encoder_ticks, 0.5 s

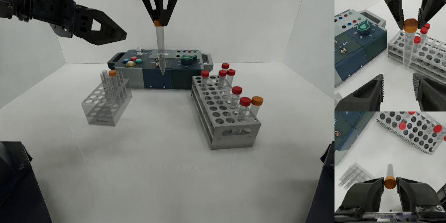R joints 50 16 -7 -2 84 105, 278 27 256, -2 -2 -100, -81 -58 3, 19. L joints -20 -33 71 70 -29 -52, 238 112 239, 58 -71 -41, -78 -63 -2, 31. Camera -117 8 313, 80 2 -60, 1 -100 -2
2612,2228,1963,2028,3007,3240,19,1819,1670,2861,2846,1713,1457,31

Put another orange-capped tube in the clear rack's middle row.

2634,2269,1885,2028,3029,3225,6,1786,1706,2844,2776,1739,1506,32
